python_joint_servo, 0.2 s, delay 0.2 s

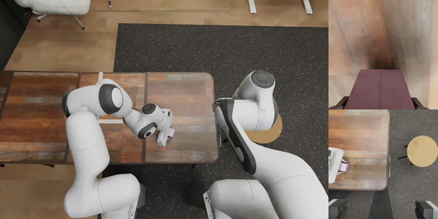R joints -1 -39 1 -159 0 120 44, 325 -251 444, 0 -1 -100, 2 -100 1, 78. L joints 14 57 -26 -136 45 181 -79, 341 8 47, -17 -37 -91, 97 -24 -9, 49. Camera 0 50 1314, 36 -1 -93, 1 -100 1
right.servo_j([-0.019, -0.684, 0.017, -2.783, -0.003, 2.095, 0.767])
right.gripper.move(0.078)
left.servo_j([0.252, 0.992, -0.456, -2.380, 0.779, 3.155, -1.384])
left.gripper.move(0.049)

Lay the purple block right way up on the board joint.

left.servo_j([0.016, 0.761, -0.372, -2.356, 0.622, 2.783, -1.517])
left.gripper.move(0.006)
